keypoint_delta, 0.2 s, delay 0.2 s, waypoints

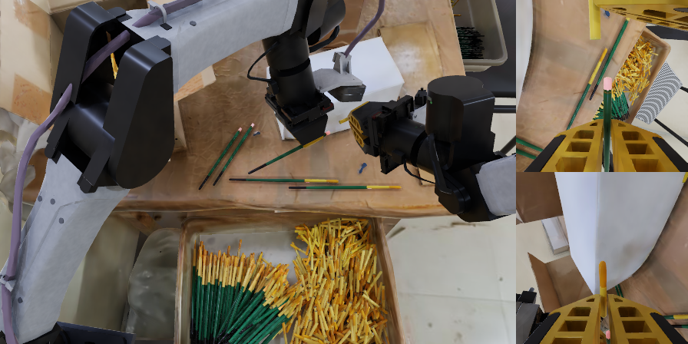R 123 538 327, -54 51 67, 21 85 -47, 4. L 40 535 293, 19 91 -36, 41 -41 -81, 5. Camera 651, -6 91 41, 100 7 0

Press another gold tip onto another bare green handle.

R500500498500504497498496502 L500500500498501505502498497
